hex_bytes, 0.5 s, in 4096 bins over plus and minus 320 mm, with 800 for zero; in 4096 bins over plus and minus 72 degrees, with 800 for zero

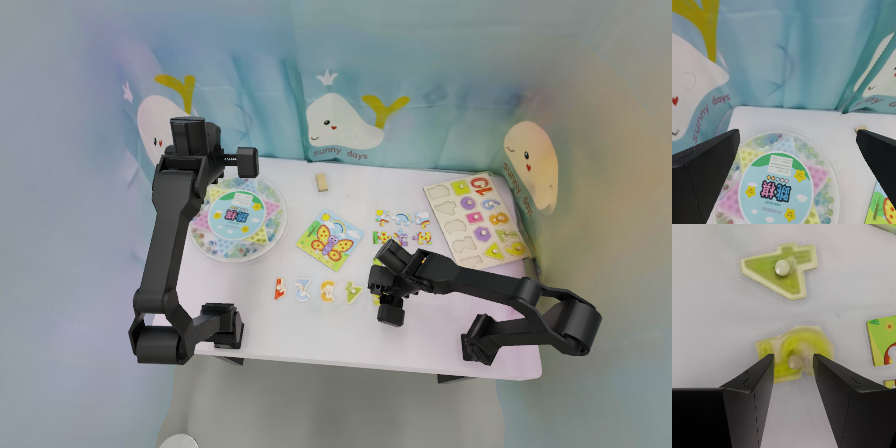R 133 923 270, -33 94 8, 23 0 97, 29. L -251 653 512, 1 62 78, 100 1 -2, 86. Camera 953, 1 89 46, 100 -1 0

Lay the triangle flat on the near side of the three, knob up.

8158127B77F97FB819ABB800800800800800800000
